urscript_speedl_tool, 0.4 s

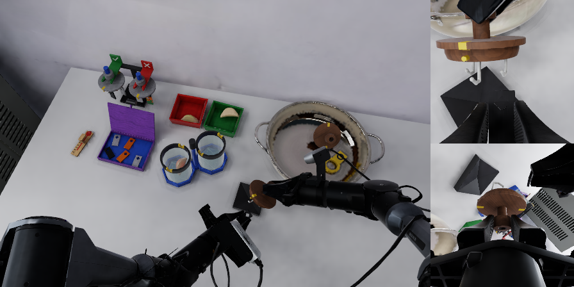R 130 683 256, -80 52 31, -60 -63 -50, 27. L 62 709 189, 64 48 60, 60 18 -78, 17. Camera 796, 0 88 48, 100 0 0

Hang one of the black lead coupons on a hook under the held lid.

speedl(in_tool([0.000, 0.000, 0.000, 0.00, 0.00, 0.00]), a=5) # right
rq_move(255) # right
speedl(in_tool([-0.003, 0.001, 0.005, 0.01, 0.00, 0.00]), a=5) # left
rq_move(228) # left
